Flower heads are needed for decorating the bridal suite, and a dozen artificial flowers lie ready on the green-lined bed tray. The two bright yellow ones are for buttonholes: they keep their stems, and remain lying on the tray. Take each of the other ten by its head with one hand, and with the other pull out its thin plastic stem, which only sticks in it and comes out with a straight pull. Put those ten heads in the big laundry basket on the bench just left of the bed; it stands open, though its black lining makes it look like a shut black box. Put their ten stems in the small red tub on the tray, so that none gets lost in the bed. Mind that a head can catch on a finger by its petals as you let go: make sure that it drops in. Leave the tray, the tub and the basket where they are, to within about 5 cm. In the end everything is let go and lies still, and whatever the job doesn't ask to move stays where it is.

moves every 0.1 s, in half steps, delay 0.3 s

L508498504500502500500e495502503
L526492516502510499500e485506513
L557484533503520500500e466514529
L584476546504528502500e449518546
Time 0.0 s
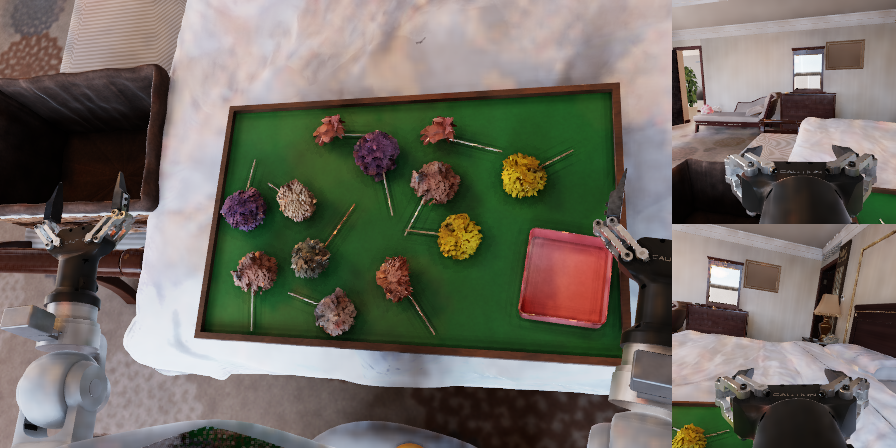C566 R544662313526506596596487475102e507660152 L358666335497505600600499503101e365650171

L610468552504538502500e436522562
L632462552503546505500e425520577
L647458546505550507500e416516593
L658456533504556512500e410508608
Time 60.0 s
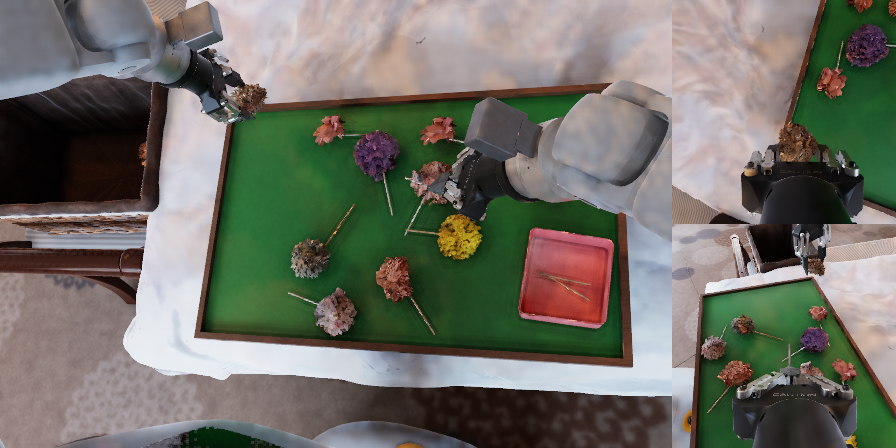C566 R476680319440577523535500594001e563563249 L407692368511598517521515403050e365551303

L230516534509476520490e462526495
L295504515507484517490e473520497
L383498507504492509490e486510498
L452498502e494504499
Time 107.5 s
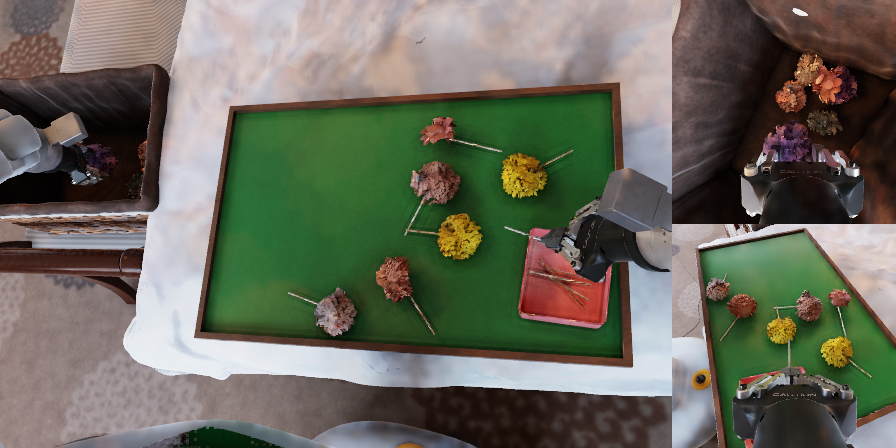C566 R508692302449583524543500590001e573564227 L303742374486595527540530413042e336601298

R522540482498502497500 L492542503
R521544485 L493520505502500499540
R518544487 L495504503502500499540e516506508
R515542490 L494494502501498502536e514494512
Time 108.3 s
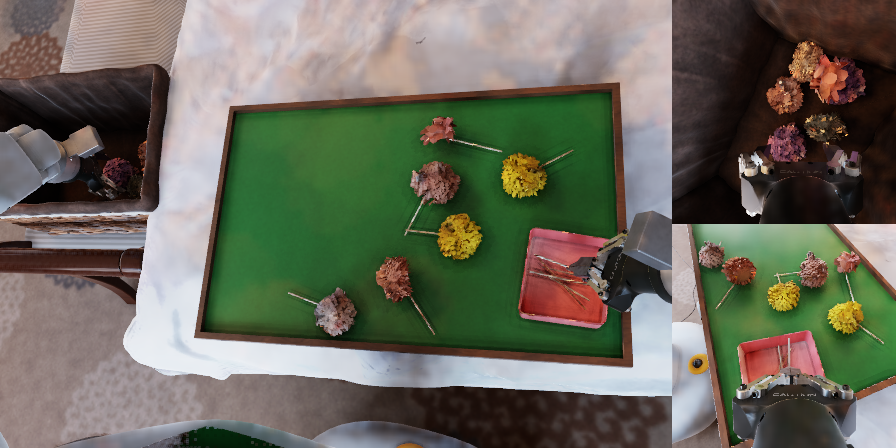C566 R516706296452585524544499590001e574570228 L302754375486595527540531414078e343614301

R498462501501496504505 L497458500
R487440516503496505514 L499436498499498498500
R472430527503494505513 L504426492496500498500e487418502
R450422543505492507510 L510422490495500496500e487412499
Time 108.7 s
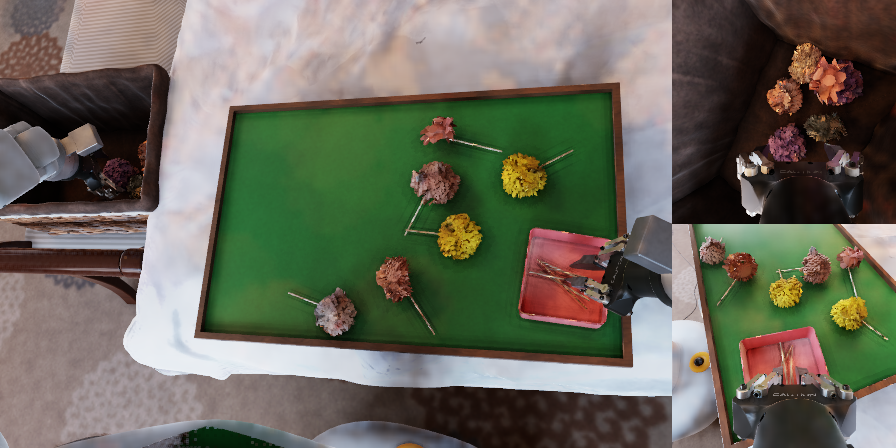C566 R517706295452585523544500590020e574570228 L302751375486595527539530413082e342611301

R438422554505492507500 L511422485
R432424553503492505500 L511422485496498498500
R432426553503492505500 L516424484496498498500
R431426551503492505500 L515422487496500498500
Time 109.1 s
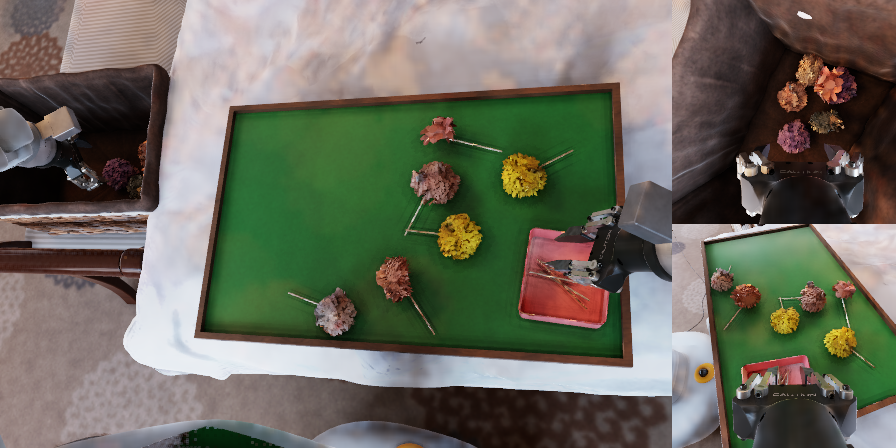C566 R510692301447582523540501592033e573565227 L303736374487596525540528413082e339595301

R432426553503492505500 L516422484495500496500
R433424554505492507500 L512422486496500498513
R434424556505494507500 L512422486496500498513
R463456534 L508454490499500498509
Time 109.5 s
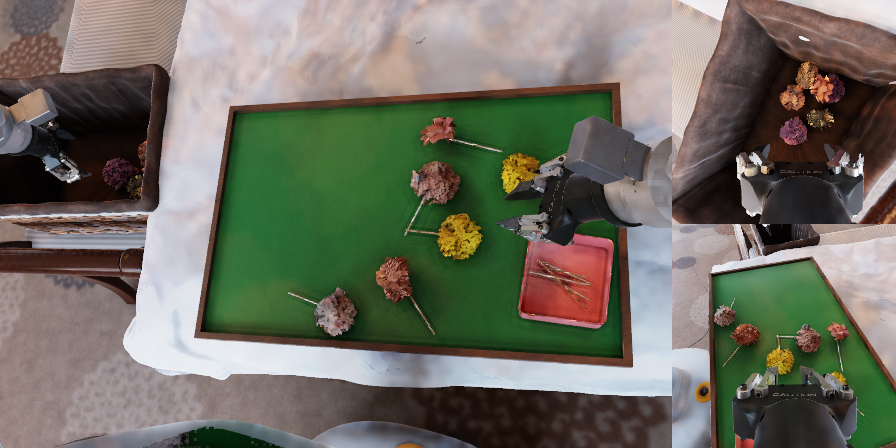C566 R496677311442579521535501594033e569559233 L306721371488597522540525412082e335580297

R488486514 L502486496
L499504491
L497502495
L498500497
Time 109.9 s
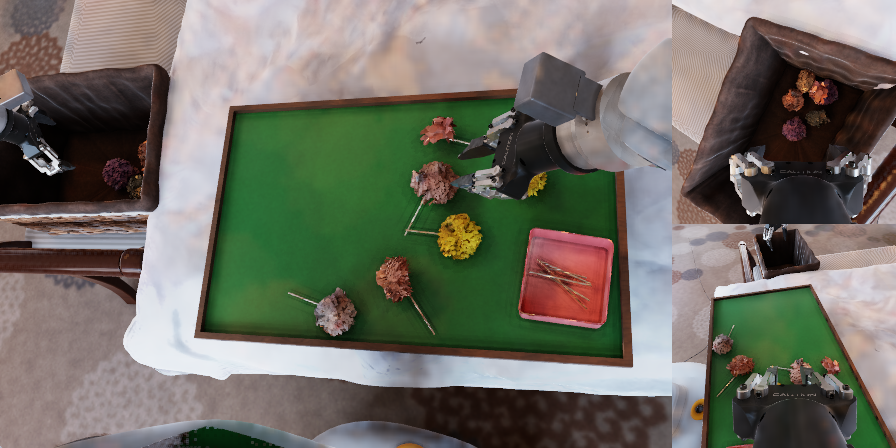C566 R486666319439576521532500595033e565555238 L308708371489597521540524411094e333571292

L498500497
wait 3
L528500505497504500500e507498507
L609496519494516495500e525490519
L723490531490536490500e551478538
L822480520486556488500e577468551
L723488504490540492500e553478534
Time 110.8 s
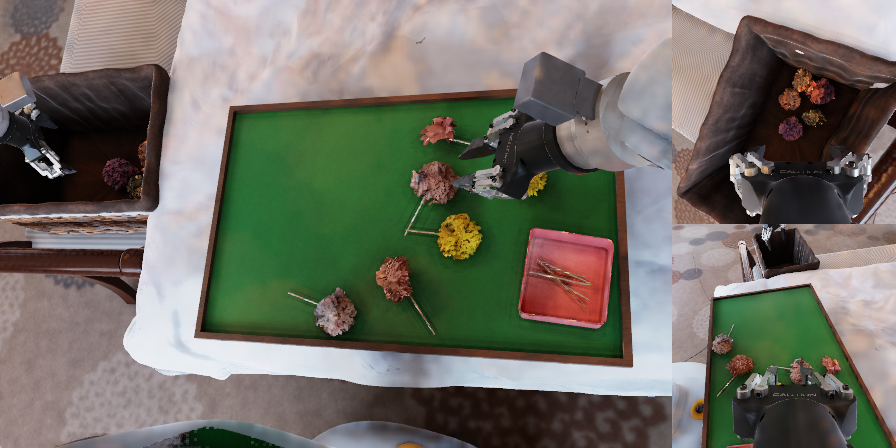C566 R486666319439577521532500595033e565555238 L308709369489597519540522411094e333571292

L751482470488548494500e564478536
L827474412484570499500e594472544
L776472433490558492500e577474534
L748470386489560498500e580478527
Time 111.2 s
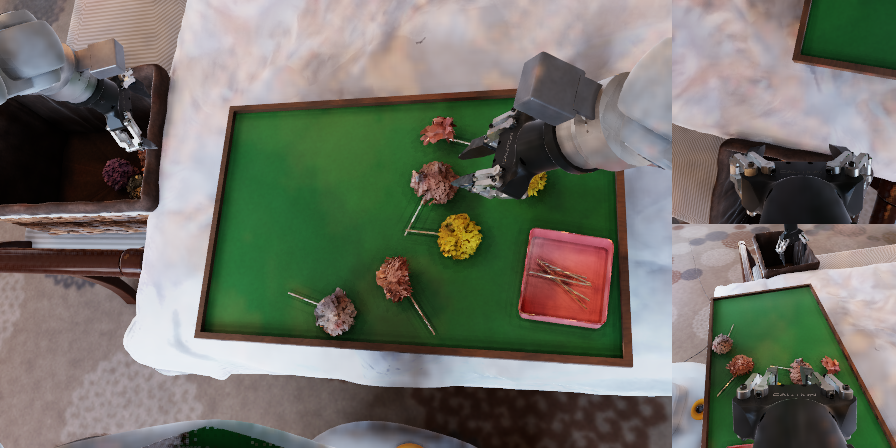C566 R486666319439577521532500595033e565555238 L359706372499599513511513401094e346565300

L766462322489578505500e607478530
L724466357490562497500e585482523
L664470340493560500500e579486515
L657466306497572507500e595486514
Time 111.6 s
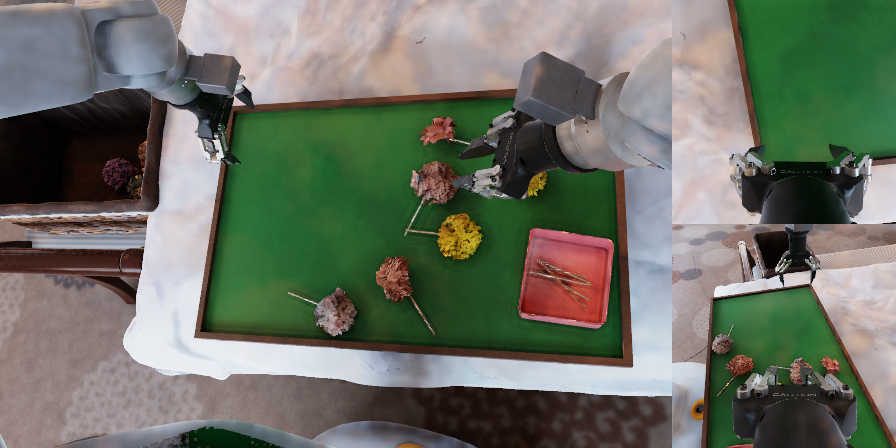C566 R486666319439577521532500595033e565555238 L413700353502600504467505406094e361561306

L626472342496554501500e576490510
L575480367496544501500e557496504
L561478371500544503500e558496503
L555480380498540501500e554496501
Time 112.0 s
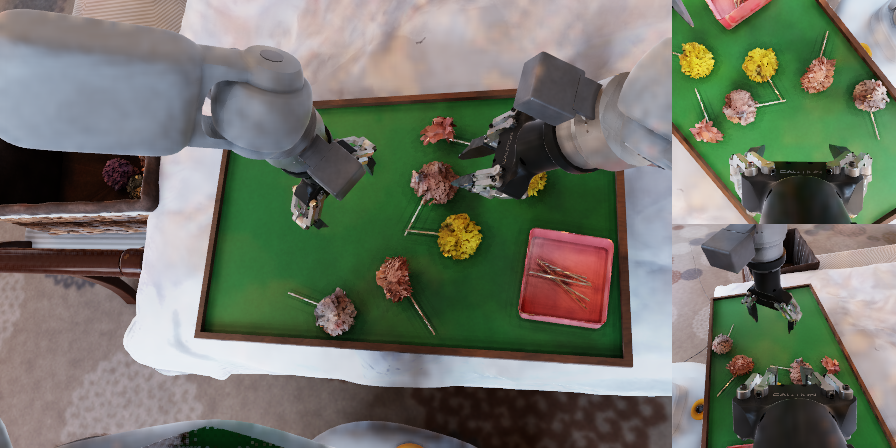C566 R486666319439577521532500595033e565555238 L448693323501600500431501427094e379557310

L519494450500516500500e520500501
L504500488
L502500496
L503500498
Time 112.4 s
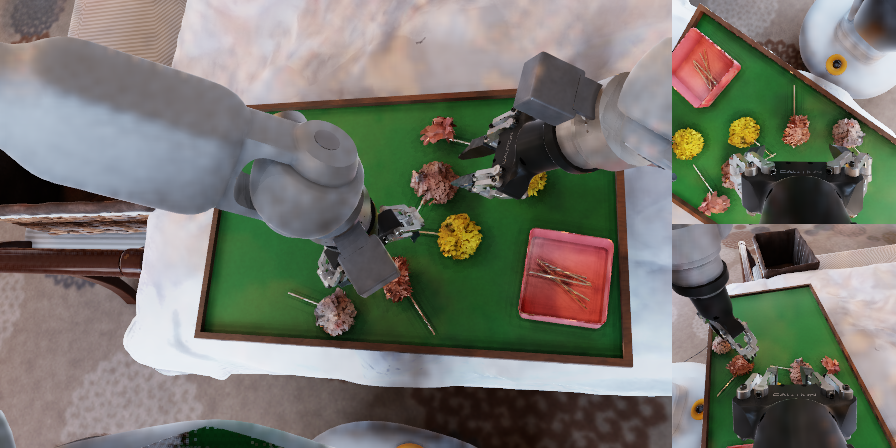C566 R486666319439577521532500595033e565555238 L460689298500600499414499449094e390556311

L504500499
L504500499
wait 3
L502524499
L502548499
L495560496
L494560499
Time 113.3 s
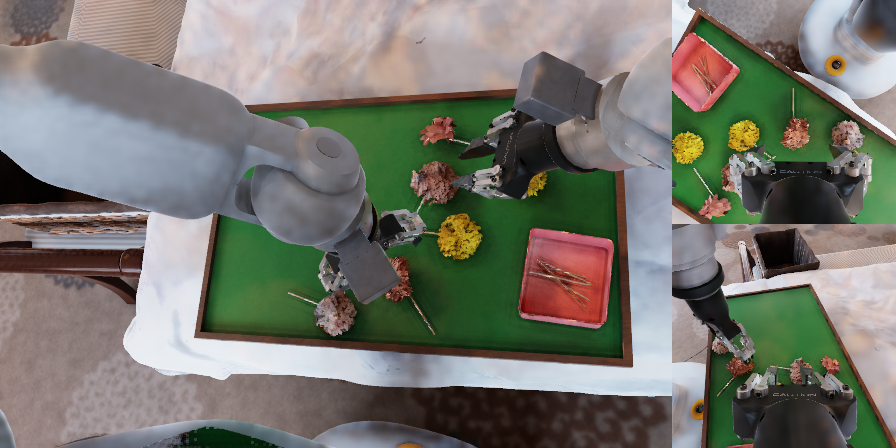C566 R486666319439577521532500595033e565555238 L461689297500600500413500451094e391557311

L494560499
L494560499
L494550499
L496542501
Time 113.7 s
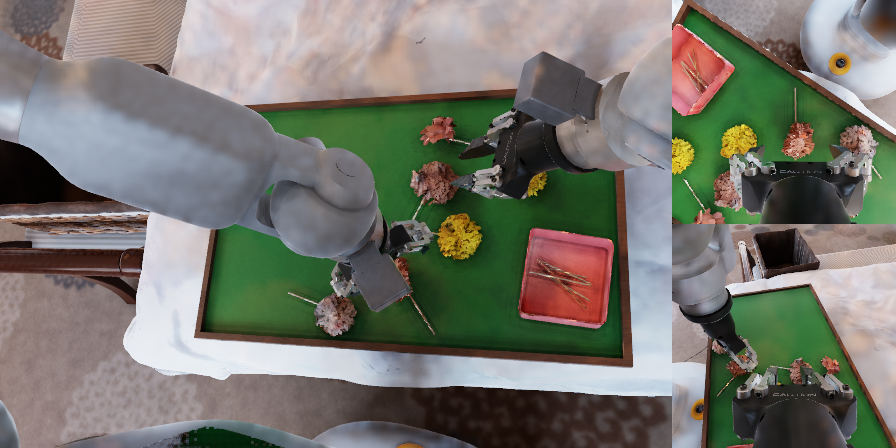C566 R486666319439577521532500595033e565555238 L461700297501600500413500451094e394564314

L496524501498500501460
L496510501498500501460
L498500501500500500460
L497500500500500500460
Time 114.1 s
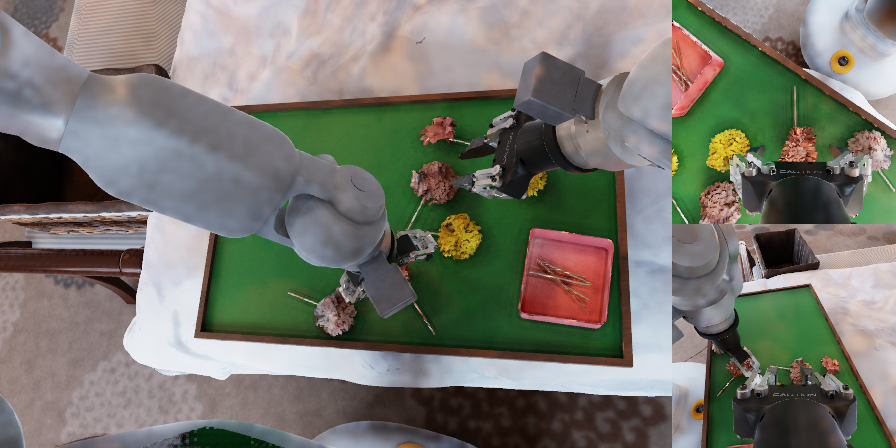C566 R486666319439577521532500595033e565555238 L461709297500600499413500451094e397571316

L497500500498500501460
L497500500498500501460
L498478501501500502460
L498454501501500502460
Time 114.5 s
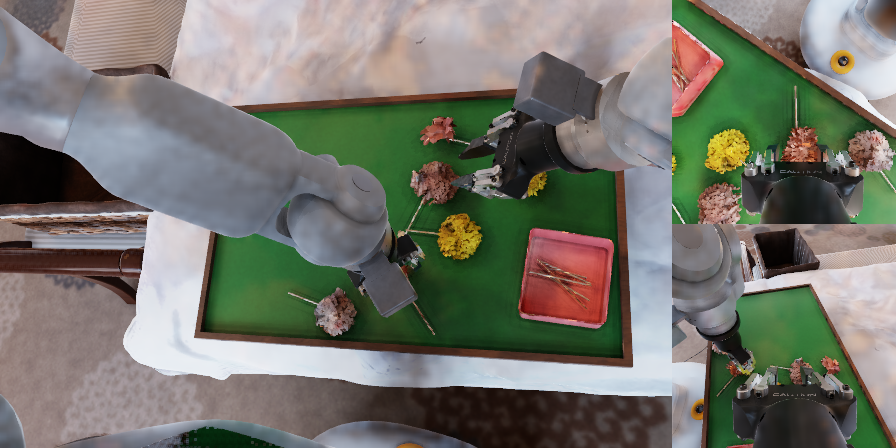C566 R486666319439577521532500595033e565555238 L461710297500600499413500451051e397571316

L504424512502494496490
L505408524501488492490
L505414553503484490490
L507426573504480488490
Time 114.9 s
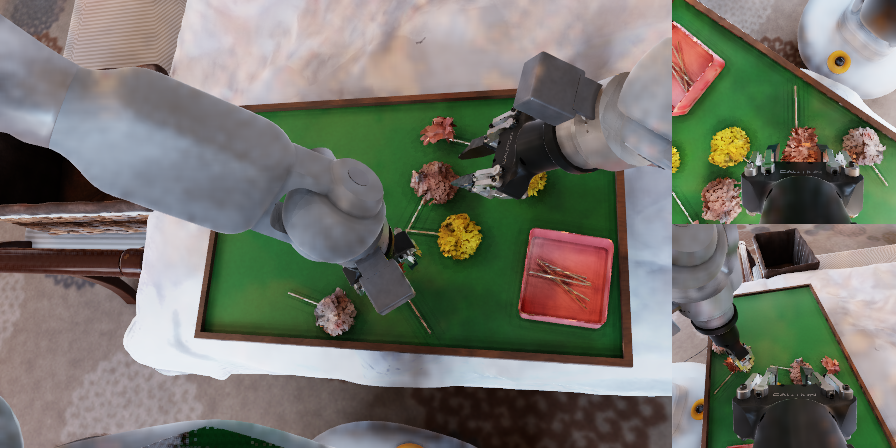C566 R486666319439577521532500595033e565555238 L460704297499600499413499450051e395567315

L509434589502478486490
L509436596502476486490e460458474
L510438594504476488490e473460475
L505442594505478489490
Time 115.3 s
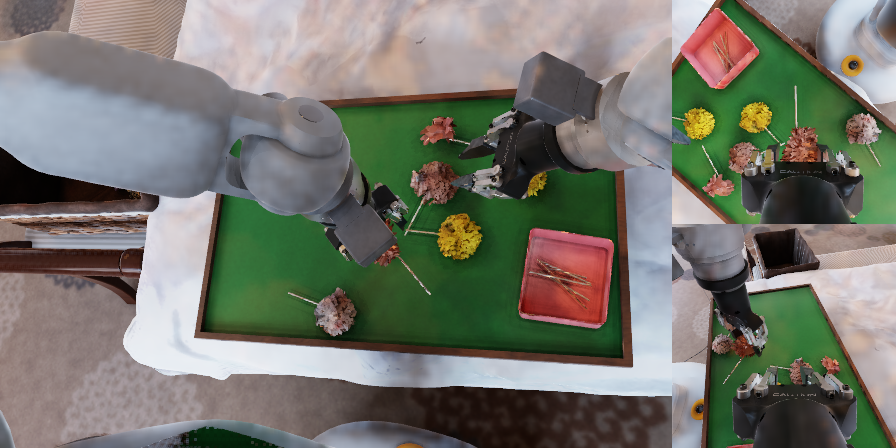C566 R486666319439577521532500595033e565555238 L461688308506600501420505440051e384558311

L502466555496442491490
L501488522487404492490
L502500496489440495490e497506502
L500500497497488500490e508492497
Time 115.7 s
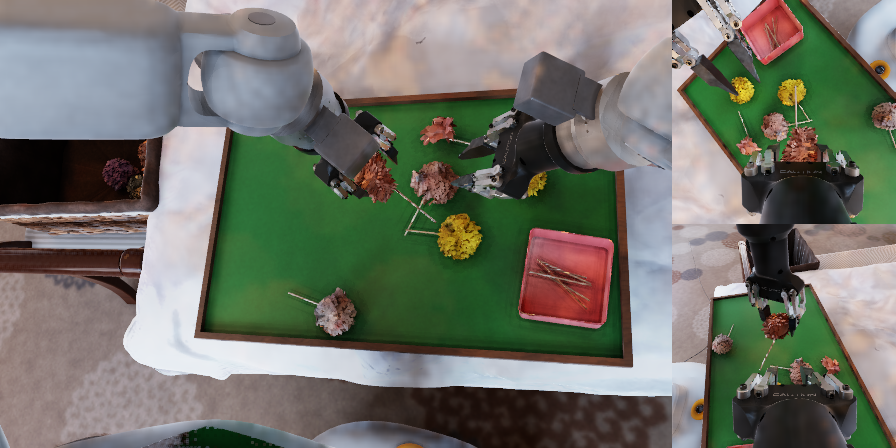C566 R486666319439577521532500595033e565555238 L463677325514599504436512424051e377553308

hold
hold
hold
hold
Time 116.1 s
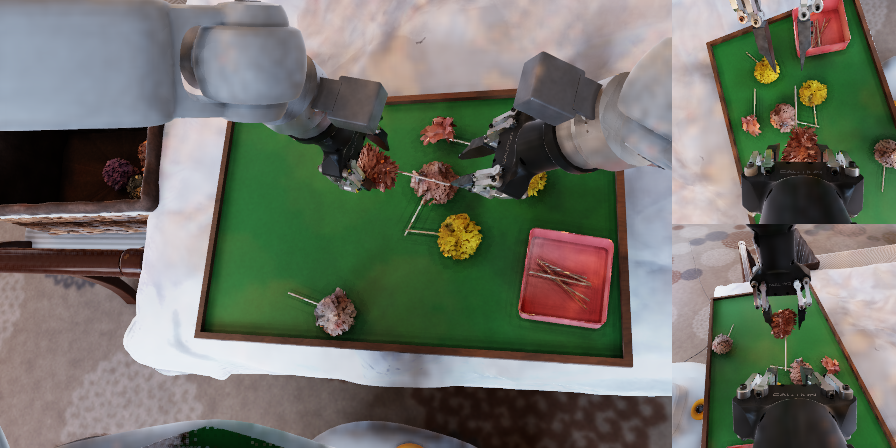C566 R486666319439577521532500595033e565555238 L463676327516599504466509407051e374554308

R488512501
R476526505
R470534502
R470534502
R472530502
R472528502
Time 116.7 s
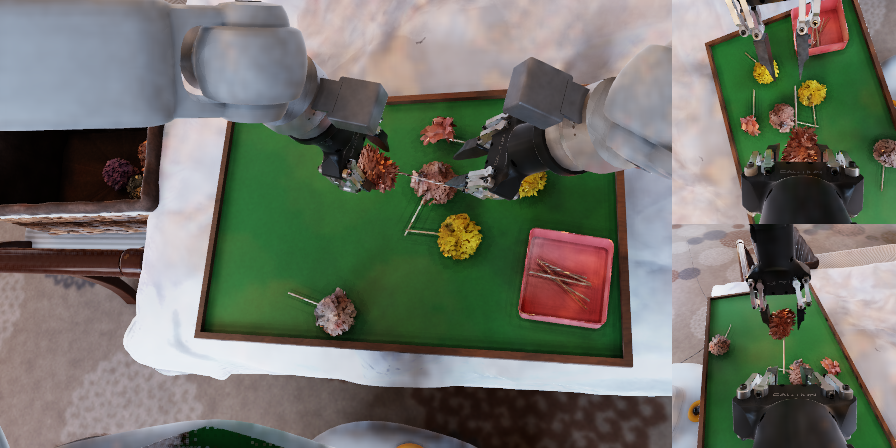C566 R484668320439577521533499595033e565556240 L463676327516599504465509407051e375554308

R475526503500500500489
R477526502500500500489
R486516500500498500470
R493506500500498500476
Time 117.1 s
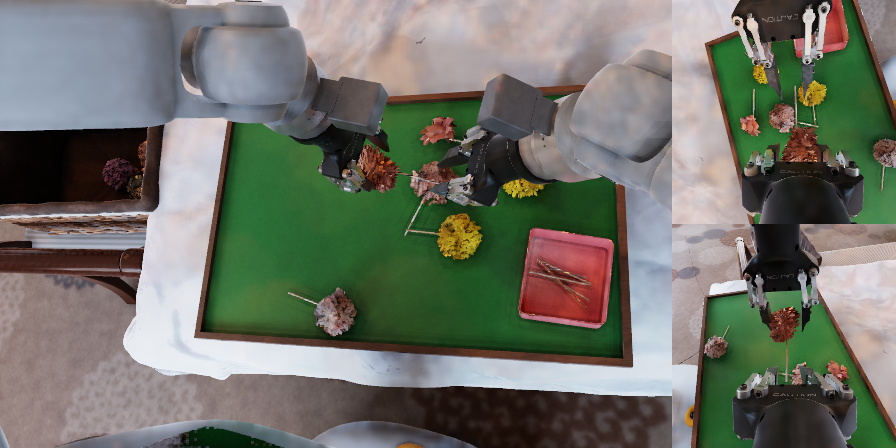C566 R478675321439577521532499595032e562559247 L463676326516599504465509407051e375554308

R497502502500500500487
hold
R514504495
R527504490
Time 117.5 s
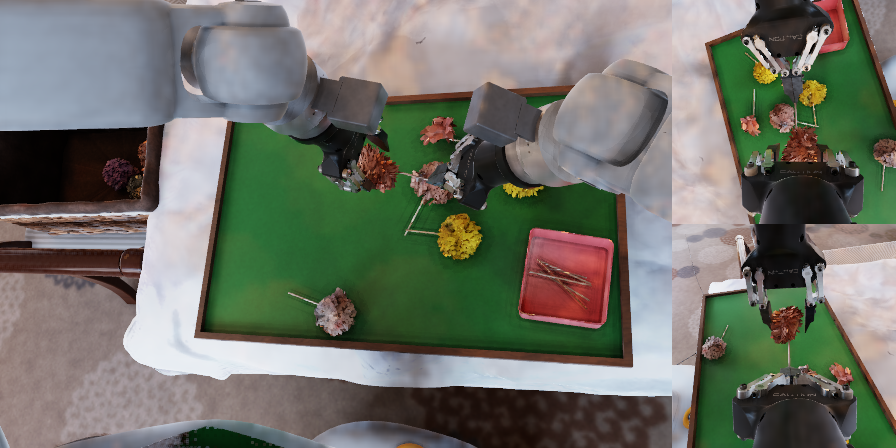C566 R476678321439577521532500595001e561560250 L463676327516599504465509407051e375554308

R535506490
R529504492
R523502494
R518500495
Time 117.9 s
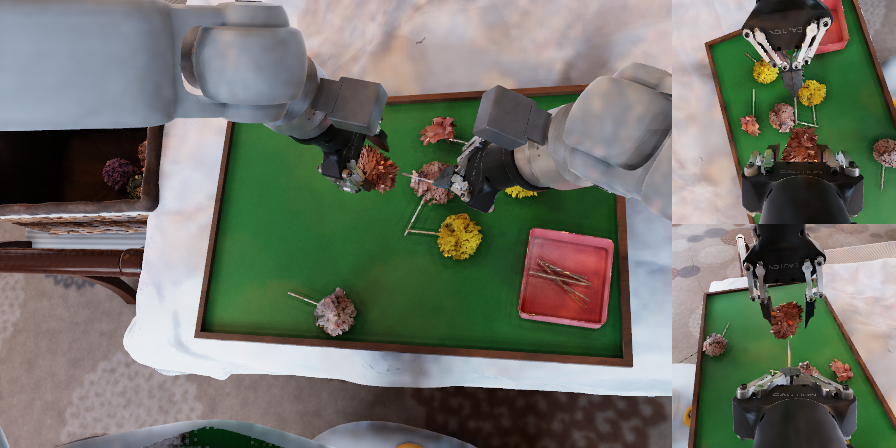C566 R478679320439577521532500595001e562561249 L463676326515599504465509407051e375554308

R517500496
R517500496
R517502496
R515502497
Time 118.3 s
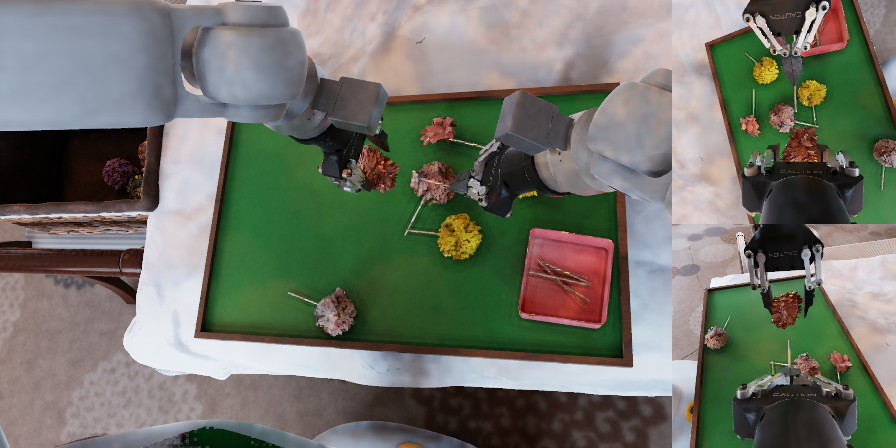C566 R482679319439577521532500595001e564561246 L463676326516599504465509407051e375554308

R509500499
R504498499
hold
hold
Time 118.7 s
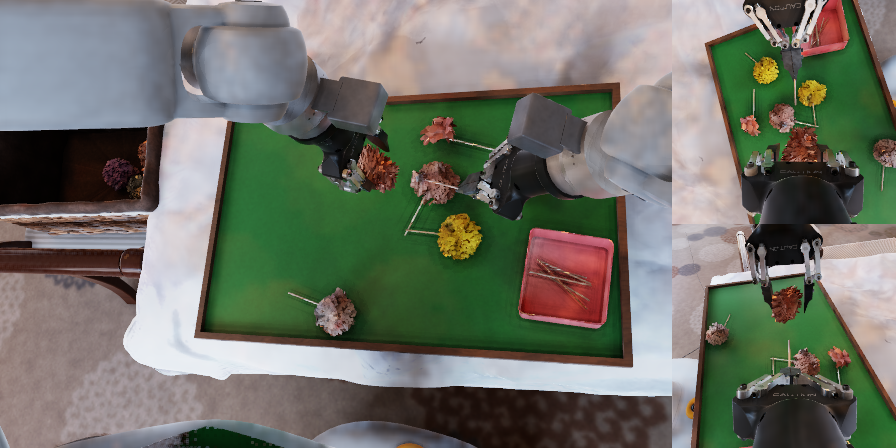C566 R485680318439577521532500595001e565561245 L463676326516599504465509407051e375554308

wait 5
L494504512500496500490e497502500
L472516540500488500490e490504500
L435534578500478500490e479506498
L394550614500468500490e468508496
L352558641501458502490e458512493
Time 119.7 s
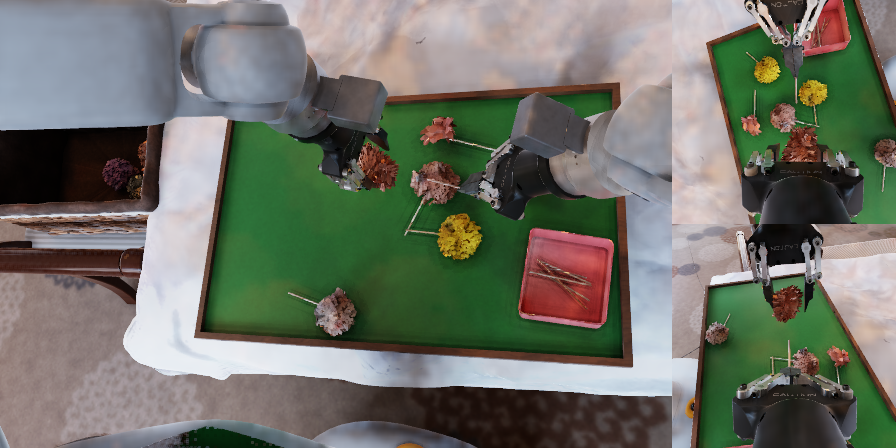C566 R485680318440577521532500595001e565561244 L462677328516599504467509406051e374554308

L308562655505452504490e453514492
L268564654506450505490e449516490
L230562641510452508490e446518486
L205552623512454511490e445518485
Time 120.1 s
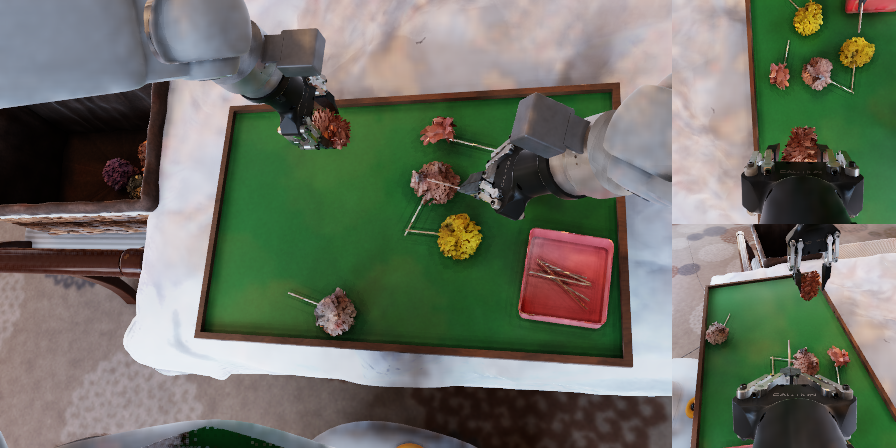C566 R485680318440577521532500595001e565561244 L445685347515599507485509402051e369556307

L196538592513456515490e450518484
L203522568515462514490e454516483
L227510540513468515490e460516484
L262500521512474516490e465514485
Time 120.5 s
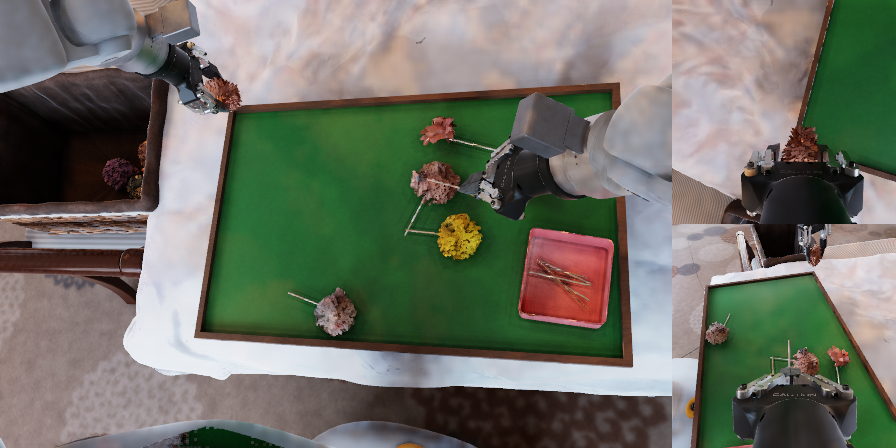C566 R485680318440577521532500595001e565561244 L387697378506598519521518404051e357559304

L325494508508484511490e475510488
L392496500505490507490e485506493
L453498499502496503490e493502497
L490500500
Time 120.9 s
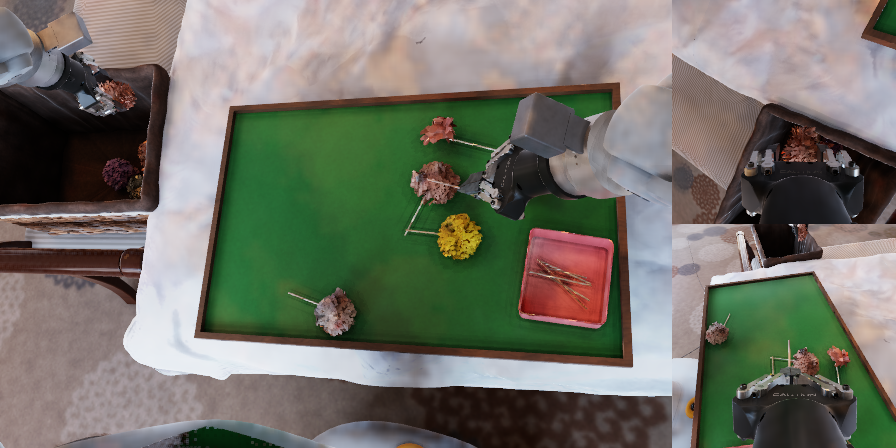C566 R485680318440577521532500595001e565561244 L337699386492596528537529412051e349562301

hold
hold
hold
hold
